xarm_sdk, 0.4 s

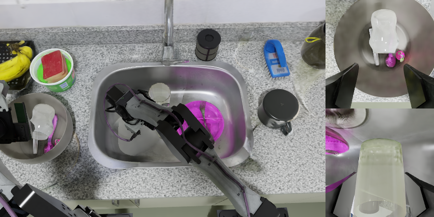R 448 40 84, 42 -42 -81, 64 77 -6, 77. L 268 436 320, 65 -1 -76, -1 -100 0, 76. Camera -4 37 1024, 41 -1 -91, -3 -100 0
right.set_servo_cartesian([448.2, 40.1, 84.5, -175.5, 36.1, 142.8])
right.set_gripper_position(757)
left.set_servo_cartesian([268.2, 435.6, 320.3, 179.6, -40.9, -0.5])
left.set_gripper_position(744)

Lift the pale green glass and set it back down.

right.set_servo_cartesian([448.6, 41.7, 60.4, -176.5, 36.0, 142.1])
right.set_gripper_position(355)
left.set_servo_cartesian([268.2, 435.6, 320.2, 179.5, -40.8, -0.4])
left.set_gripper_position(746)
